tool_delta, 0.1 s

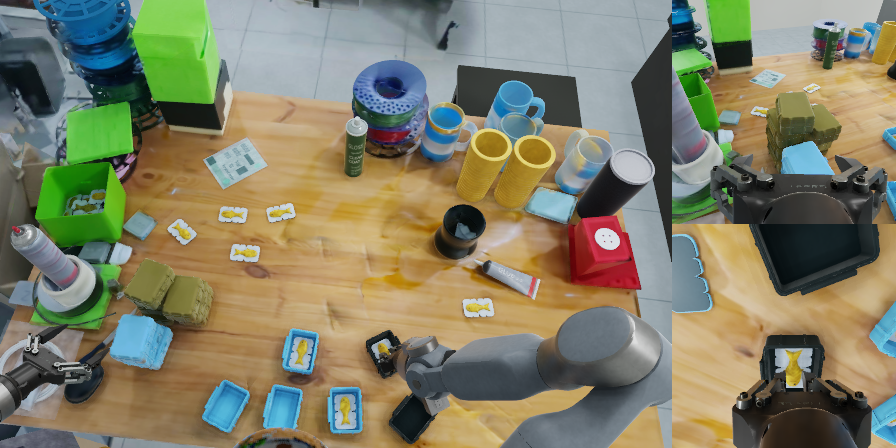R 139 1210 323, -19 91 36, -90 -1 -44, 20. L -469 1010 299, 38 59 71, 89 -2 -46, 103. Camera 1233, 2 88 48, 100 -2 0

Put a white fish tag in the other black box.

R500499502500500499513
